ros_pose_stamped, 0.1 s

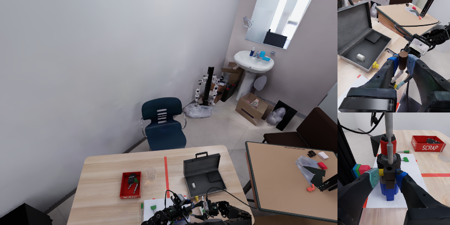R 166 -116 144, 0 99 -13, 100 0 1, 24. L 181 -114 258, 40 -88 -26, -84 -46 27, 13. Camera -103 26 1256, 70 -5 -71, -8 -100 -1
right_pose: {position: {x: 0.1658, y: -0.1164, z: 0.1440}, orientation: {x: -0.530, y: -0.532, z: -0.469, w: 0.465}}
right_gripper: {position: 0.0241}
left_pose: {position: {x: 0.1812, y: -0.1136, z: 0.2581}, orientation: {x: 0.721, y: -0.332, z: 0.459, w: 0.399}}
left_gripper: {position: 0.0127}

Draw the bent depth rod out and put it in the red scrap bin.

right_pose: {position: {x: 0.1657, y: -0.1179, z: 0.1424}, orientation: {x: -0.532, y: -0.534, z: -0.467, w: 0.462}}
right_gripper: {position: 0.0124}
left_pose: {position: {x: 0.1801, y: -0.1140, z: 0.2609}, orientation: {x: 0.718, y: -0.329, z: 0.462, w: 0.404}}
left_gripper: {position: 0.0028}
